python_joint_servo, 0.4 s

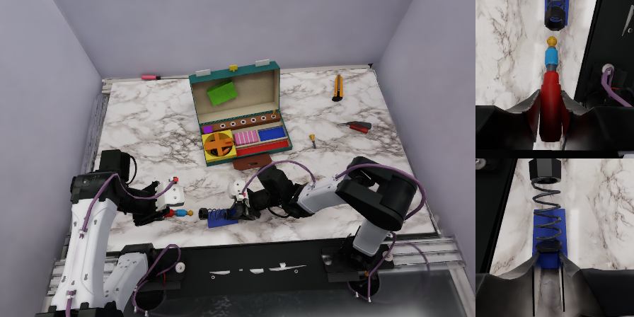R joints 53 100 31 37 -39 -22, 150 53 30, -11 91 -41, 99 12 0, 22. L joints 2 52 51 -83 34 81, 126 246 148, 10 -55 -83, -99 -16 -2, 26. Camera -127 40 890, 48 -1 -88, -5 -100 -2
right.servo_j([0.920, 1.746, 0.546, 0.649, -0.674, -0.393])
right.gripper.move(0.022)
left.servo_j([0.028, 0.903, 0.886, -1.442, 0.594, 1.421])
left.gripper.move(0.026)

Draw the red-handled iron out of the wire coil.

right.gripper.move(0.000)
left.servo_j([0.317, 0.989, 0.867, -1.483, 0.755, 1.769])
left.gripper.move(0.000)
